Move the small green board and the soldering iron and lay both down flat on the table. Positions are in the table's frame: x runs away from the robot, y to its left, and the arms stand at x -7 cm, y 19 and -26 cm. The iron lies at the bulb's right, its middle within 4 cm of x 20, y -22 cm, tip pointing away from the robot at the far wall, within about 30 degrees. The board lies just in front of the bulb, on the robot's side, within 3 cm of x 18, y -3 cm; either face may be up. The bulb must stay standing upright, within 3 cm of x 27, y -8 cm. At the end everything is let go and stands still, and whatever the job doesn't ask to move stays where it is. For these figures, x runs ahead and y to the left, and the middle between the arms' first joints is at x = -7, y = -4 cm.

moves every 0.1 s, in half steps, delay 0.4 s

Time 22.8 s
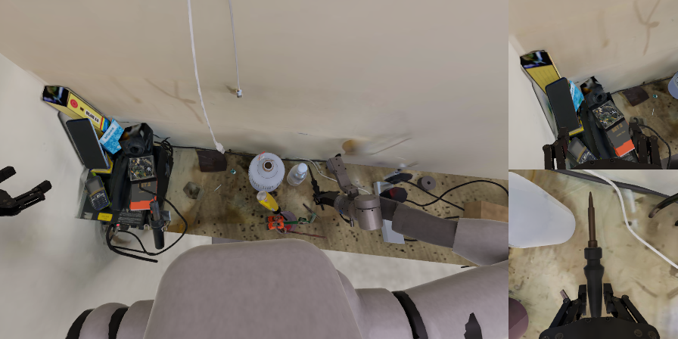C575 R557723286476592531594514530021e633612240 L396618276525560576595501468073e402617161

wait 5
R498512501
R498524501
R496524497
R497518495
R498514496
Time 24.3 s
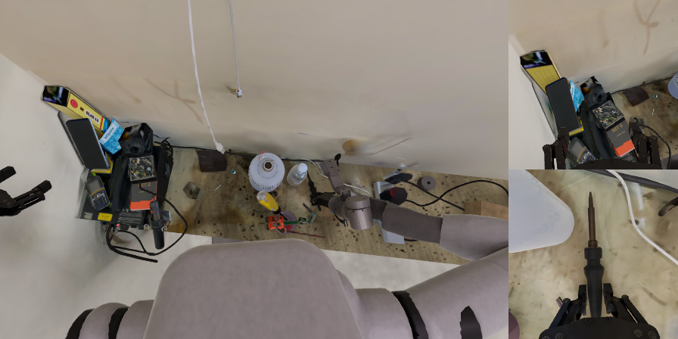C575 R556728287479593531594511531021e630617244 L396618276525560576595501468073e402617161

R498502496
R500502496
R500478496
R500454496
R509420523508500512500
R516400543513498523500
R520436533509500514500
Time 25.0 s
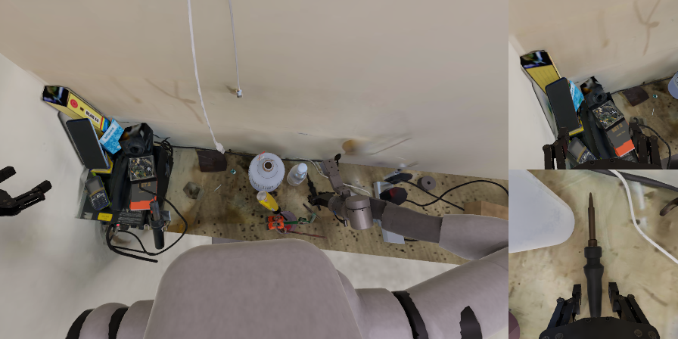C575 R556728286479593530594512531034e631616243 L396618276525560576595501468073e402617161

R509478514
R497498499
hold
hold
L502502504501502502500e499502503
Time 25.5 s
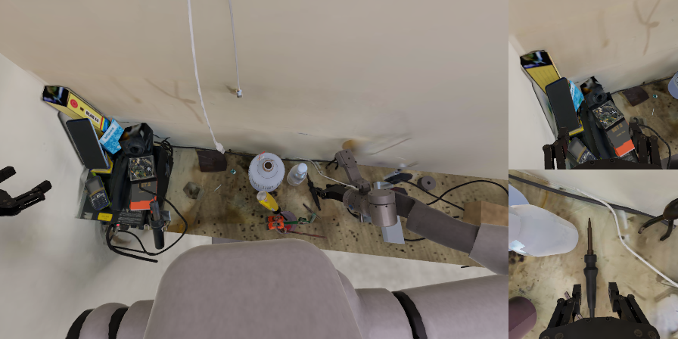C575 R559712291470589534593519532034e635606234 L396618276525560576595501468073e402617161

L504508513504506505500e495510507
L513516527508514507500e490520516
L523522540512522512500e483526526
L538526551515530517500e481532534
L550530558517536521500e478536542
L564532560520544524500e476536547
L578532560522548527500e476534551
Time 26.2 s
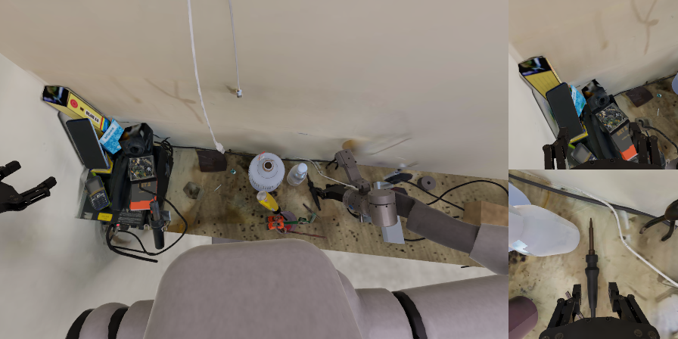C575 R558712291469589534593520532034e635606234 L397620279527558577592507462073e401620164

L591534556522552532500e474532557
L601534549524556535500e474526561
L605534539524558537500e476520560
L606534527523558538500e476514560
L601536516521558539500e477508560
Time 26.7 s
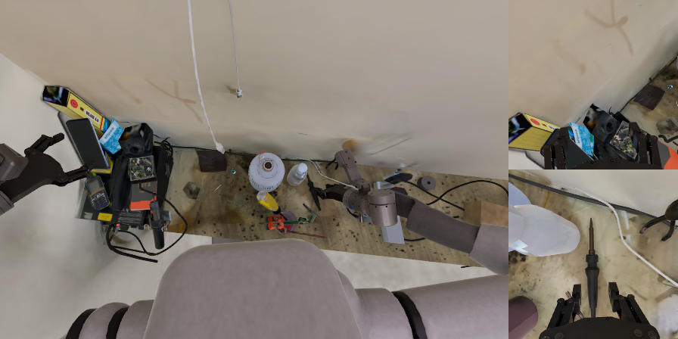C575 R558712290469589534593520532034e635606234 L411629294542553574568536436073e395628175

L589536506518556538500e479502554
L576536497516550534500e483498548
L561534493515544531500e487496537
L547530491512536525500e490496531
L532522493509526520500e493496523
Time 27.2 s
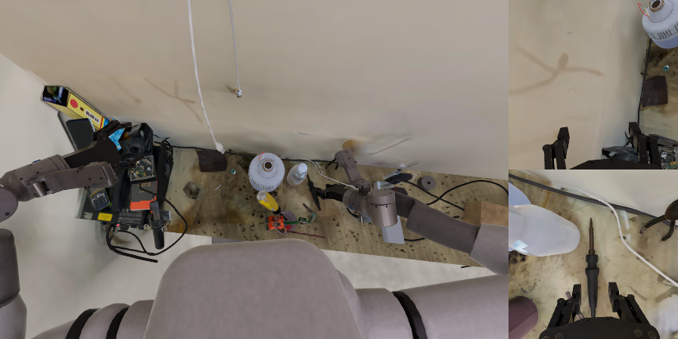C575 R558712290469589534593520532034e635606234 L436638302557557559511566425073e389632189

L520514495503516512500e495496513
L507504497500506504500e498498505
hold
hold
hold
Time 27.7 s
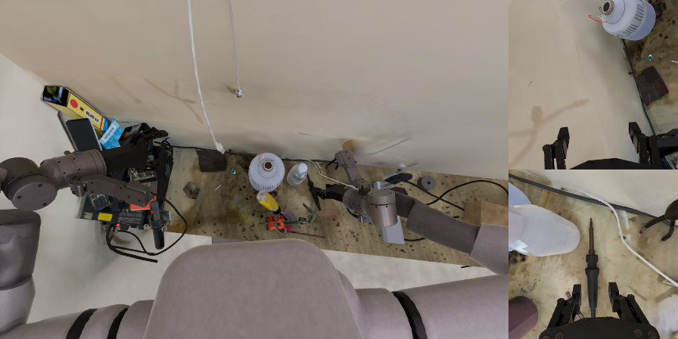C575 R558712290469589534593520532034e635606234 L449646301560565547472571436073e386631197

hold
L499502503e502504499
L499510507504500503500e503506501
L497520512504500505500e504510503
L499530516504502505500e505514506
L497538521505504506500e507520510
L499548525504504509500e508522516
